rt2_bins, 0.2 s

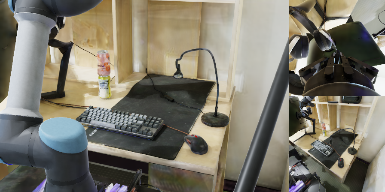R 576 436 454, -35 76 -55, -94 -31 17, 14. Camera -620 -460 660, 86 33 -39, 36 -93 0

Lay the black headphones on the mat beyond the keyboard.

0 126 106 115 113 114 127 255
